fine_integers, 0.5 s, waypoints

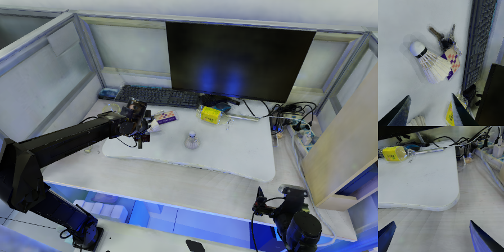R 227 -268 51, 93 16 -33, 11 -98 -18, 88. L 395 214 97, 67 2 -74, 74 10 67, 49. Camera -93 -57 686, 65 14 -74, 20 -98 -1
22682,-26814,5059,-23997,234,-16812,8780,39499,21354,9715,16857,18821,6703,4927

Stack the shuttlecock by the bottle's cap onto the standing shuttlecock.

22686,-26811,5079,-23991,232,-16819,8780,40564,26174,8993,13326,23993,1182,5018
